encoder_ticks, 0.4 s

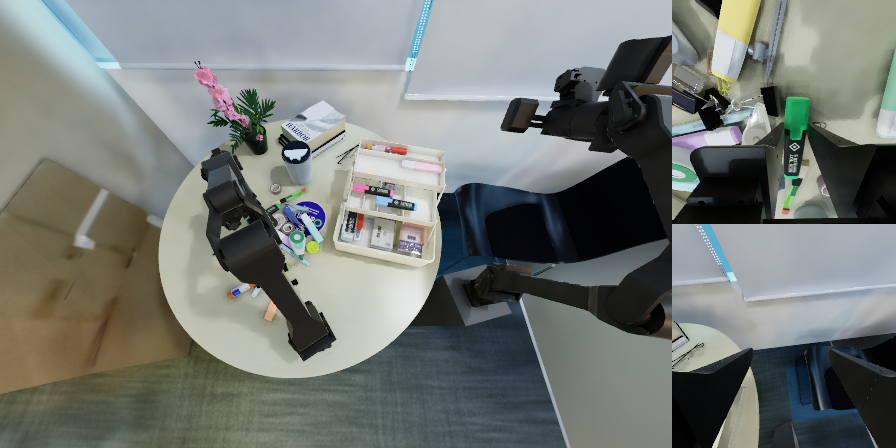R joints -22 70 74 -44 -1 1, 328 -360 285, 71 -27 -64, -38 -93 -2, 86. L joints 17 119 85 -56 0 -102, 367 344 24, 0 0 -100, 87 50 0, 21. Camera 12 182 652, 41 -10 -91, -23 -97 1
1799,2845,2893,1542,2041,2061,86,2240,3398,3016,1406,2049,883,21

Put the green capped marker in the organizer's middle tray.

1799,2845,2894,1542,2041,2061,86,2241,3383,3052,1355,2049,885,12
